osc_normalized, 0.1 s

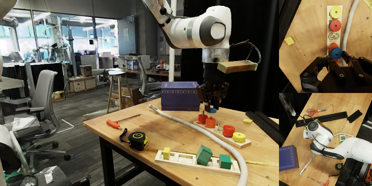R 681 40 90, 0 0 -100, -97 25 0, 36. Camera 67 -297 316, 61 76 -24, 77 -63 -4

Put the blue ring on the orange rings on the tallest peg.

[0.001, -0.002, -0.019, 0.000, 0.000, 0.000, 1.00]
